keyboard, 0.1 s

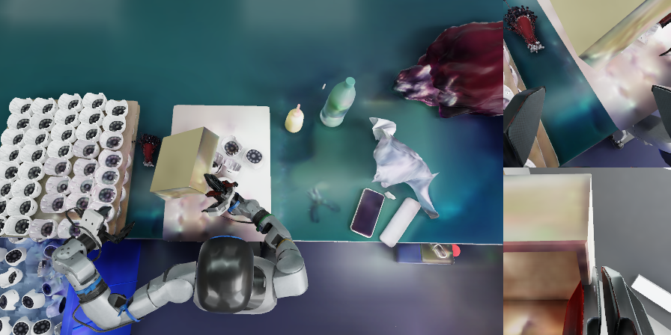R -143 902 248, -54 -73 41, 79 -61 -4, 4. L -380 864 120, 43 59 68, 87 -6 -50, 82. Camera 1087, -1 96 29, 100 1 0

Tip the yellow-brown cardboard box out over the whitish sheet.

R> x4
